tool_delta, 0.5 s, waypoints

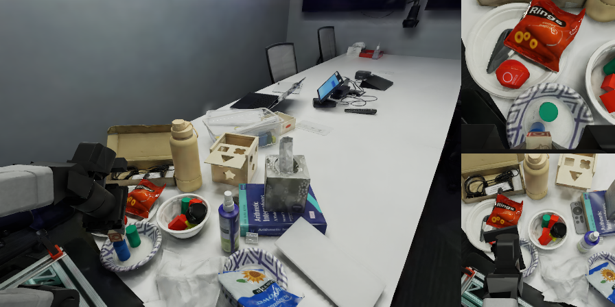R -292 458 392, -8 85 52, 99 3 10, 25. Camera 558, -1 52 85, 100 3 0

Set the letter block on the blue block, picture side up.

R499496500498504499489
